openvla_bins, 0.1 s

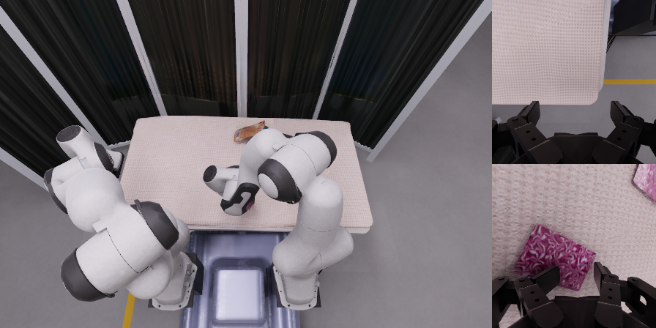R 4 178 1269, 42 43 79, 91 -22 -36, 44. L -515 77 1071, -1 51 86, 1 86 -51, 85. Camera 1204, 1 -50 -86

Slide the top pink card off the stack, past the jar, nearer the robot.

111 129 128 128 128 128 133 128 128 128 128 128 128 255
